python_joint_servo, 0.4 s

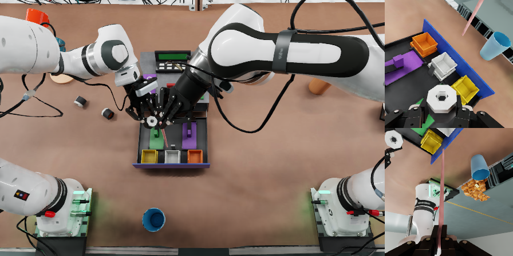R joints 11 4 52 -114 57 126 82, 161 111 385, -49 60 -64, -77 -63 0, 7. L joints -21 11 -12 -133 -36 112 117, 260 187 154, -64 -29 -71, -67 66 33, 40. Camera -99 22 1033, 36 1 -93, 0 -100 -1
right.servo_j([0.198, 0.065, 0.900, -1.996, 0.990, 2.194, 1.427])
right.gripper.move(0.007)
left.servo_j([-0.369, 0.185, -0.215, -2.317, -0.630, 1.952, 2.036])
left.gripper.move(0.040)

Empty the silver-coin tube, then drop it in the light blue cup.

right.servo_j([0.199, 0.065, 0.898, -1.996, 0.990, 2.194, 1.427])
right.gripper.move(0.000)
left.servo_j([-0.380, 0.321, -0.290, -2.273, -0.757, 1.955, 2.299])
left.gripper.move(0.001)
